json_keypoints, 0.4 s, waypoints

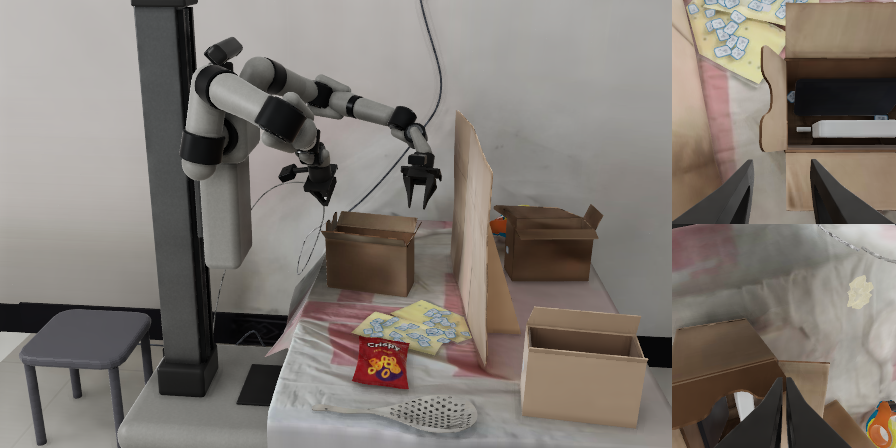R 223 97 209, 7 41 -91, 17 90 41, 2. L 464 88 215, -10 -57 -82, -98 18 0, 35. Camera 450 -1750 826, -10 93 -34, 99 11 0
{"right": {"points": [214.0, 48.5, 318.2, 220.8, 87.2, 204.2, 224.5, 107.1, 213.4]}, "left": {"points": [476.2, 155.6, 313.5, 436.7, 92.5, 215.4, 490.9, 82.6, 215.4]}}

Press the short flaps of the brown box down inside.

{"right": {"points": [213.5, 48.1, 316.5, 220.3, 86.0, 202.2, 224.2, 107.5, 212.1]}, "left": {"points": [474.4, 82.9, 288.9, 434.8, 19.4, 191.1, 489.3, 9.6, 191.1]}}
